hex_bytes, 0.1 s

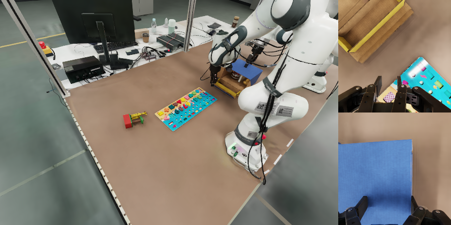R 690 635 1113, -17 97 -15, 73 23 65, 80. L 366 668 901, 13 99 -1, -4 0 -100, 33. Camera 752, 6 75 66, 100 -8 0

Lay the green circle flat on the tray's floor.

80080080080080080016A70382B7D18187BE670938
